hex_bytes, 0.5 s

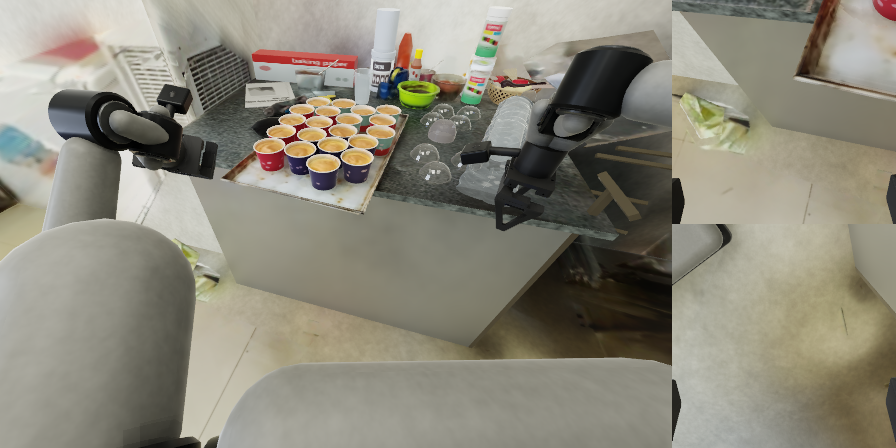R 319 326 371, 0 100 1, 53 -1 85, 89. L -293 296 477, -13 67 73, 98 20 -1, 89. Base. Camera 446, 1 70 71, 100 -1 0

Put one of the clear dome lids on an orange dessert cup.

8008008008008008000328008008008008008000319467E0830
